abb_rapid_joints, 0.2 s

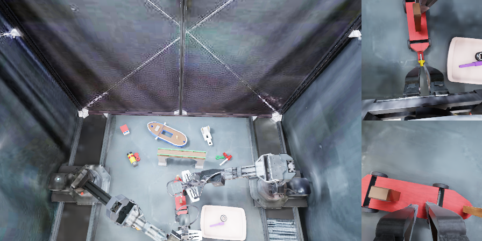R joints -1 12 26 23 24 -38, -31 -12 43, -16 46 -87, 94 33 0, 10. L joints -30 58 -51 25 101 -126, -191 -24 31, 52 3 -86, 10 -99 3, 9. Camera -222 6 1251, 44 0 -90, 2 -100 1
T_ROB_R: MoveAbsJ [-1.5,12.4,26.0,22.9,24.4,-37.9], vmax, fine, tool0;
T_ROB_R: g_MoveTo 10.0;
T_ROB_L: MoveAbsJ [-30.1,57.9,-51.3,25.1,100.6,-126.4], vmax, fine, tool0;
T_ROB_L: g_MoveTo 9.4;

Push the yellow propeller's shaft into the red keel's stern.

T_ROB_R: MoveAbsJ [-2.1,13.4,25.6,24.6,23.0,-39.3], vmax, fine, tool0;
T_ROB_R: g_MoveTo 9.1;
T_ROB_L: g_MoveTo 0.0;
